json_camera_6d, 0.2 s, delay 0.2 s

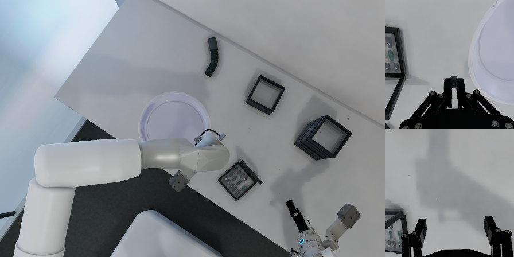R 307 246 1038, 8 -24 97, 63 77 14, 72. L 49 71 1073, 6 7 100, -72 -68 9, 6. Camera 1158, 0 -13 -99
{"right": {"position": [0.307, 0.246, 1.038], "rotation": [0.776, -0.593, -0.215, 0.625, 0.767, 0.142], "gripper": 0.072}, "left": {"position": [0.049, 0.071, 1.073], "rotation": [-0.687, 0.727, -0.013, -0.725, -0.683, 0.091], "gripper": 0.006}}

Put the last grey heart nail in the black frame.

{"right": {"position": [0.307, 0.246, 1.038], "rotation": [0.776, -0.593, -0.215, 0.626, 0.767, 0.141], "gripper": 0.072}, "left": {"position": [0.100, 0.115, 1.074], "rotation": [-0.718, 0.695, 0.008, -0.692, -0.716, 0.091], "gripper": 0.004}}
